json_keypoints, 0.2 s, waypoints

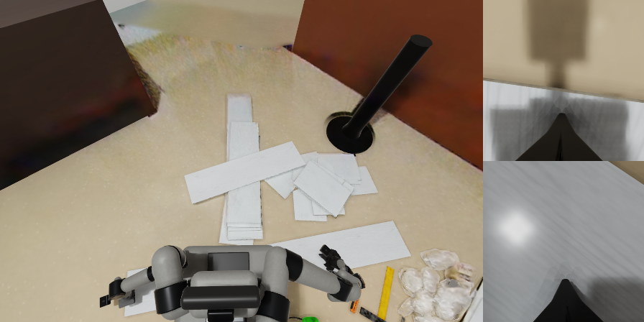R 149 -519 21, 40 40 -83, 71 -70 1, 0. L -18 516 20, -6 20 -98, 96 29 0, 0. Camera 34 -36 1331, 49 -3 -87, -2 -100 2
{"right": {"points": [101.0, -566.9, 119.8, 142.2, -512.3, 20.7, 156.5, -526.3, 20.9]}, "left": {"points": [-10.6, 491.5, 137.2, -8.2, 519.0, 20.0, -27.3, 513.1, 19.9]}}

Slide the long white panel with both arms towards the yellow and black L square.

{"right": {"points": [99.3, -566.8, 118.6, 139.4, -512.3, 19.0, 153.7, -526.4, 19.0]}, "left": {"points": [-10.5, 481.4, 129.9, -7.5, 504.9, 11.8, -26.6, 498.9, 11.8]}}
